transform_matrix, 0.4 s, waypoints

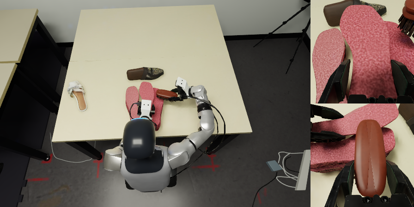R 355 -144 161, 24 81 -53, 95 -30 -2, 43. L 324 -11 118, 90 -10 -42, -14 -99 -6, 59. Camera -139 -43 1031, 46 -1 -89, -5 -100 -1
right matrix: 0.179 0.954 0.242 0.355 0.504 -0.300 0.810 -0.144 0.845 -0.023 -0.534 0.161; gripper: 0.043
left matrix: 0.406 -0.139 0.903 0.324 -0.115 -0.988 -0.100 -0.011 0.906 -0.063 -0.418 0.118; gripper: 0.059

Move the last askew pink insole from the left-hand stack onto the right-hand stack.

right matrix: 0.148 0.968 0.200 0.353 0.501 -0.248 0.829 -0.131 0.853 -0.023 -0.522 0.161; gripper: 0.000
left matrix: 0.405 -0.175 0.897 0.318 -0.142 -0.982 -0.128 -0.026 0.903 -0.075 -0.422 0.118; gripper: 0.045
